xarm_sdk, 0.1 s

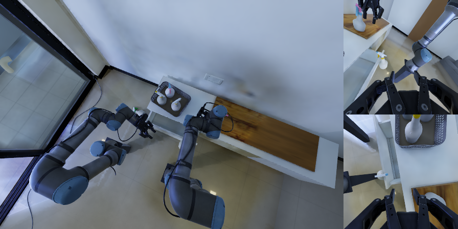R 489 -368 627, -5 12 -99, 98 -19 -7, 57. L 250 -44 657, -26 -84 -48, -85 -4 53, 60. Camera 205 -219 1640, 24 10 -96, 37 -93 0
right.set_servo_cartesian([489.2, -367.6, 626.6, -175.9, -6.3, 78.6])
right.set_gripper_position(548)
left.set_servo_cartesian([250.4, -43.5, 657.0, 132.6, -44.4, -50.0])
left.set_gripper_position(585)

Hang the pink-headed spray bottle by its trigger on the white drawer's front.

right.set_servo_cartesian([524.9, -406.8, 663.0, -175.9, -9.5, 84.5])
right.set_gripper_position(546)
left.set_servo_cartesian([250.3, -43.6, 657.1, 132.6, -44.4, -50.1])
left.set_gripper_position(581)
